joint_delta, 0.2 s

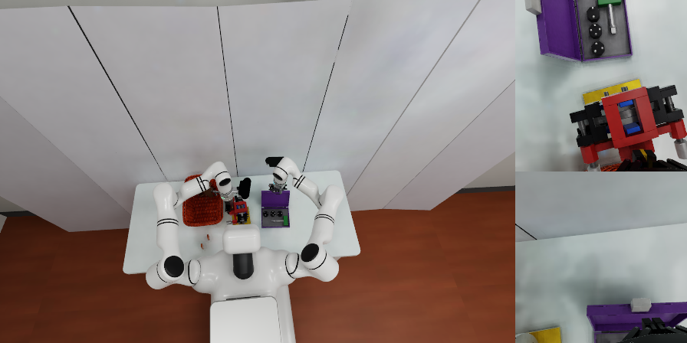R joints 63 86 -120 -75 62 89 52, 428 -174 167, 21 -1 -98, -4 -100 1, 4. L joints -81 -88 133 73 -85 -89 34, 341 61 190, 1 -3 -100, -98 18 -1, 6. Camera -178 -34 1420, 50 -3 -87, -7 -100 0

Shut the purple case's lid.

R555540503691501438397500 L504504500505499504720494
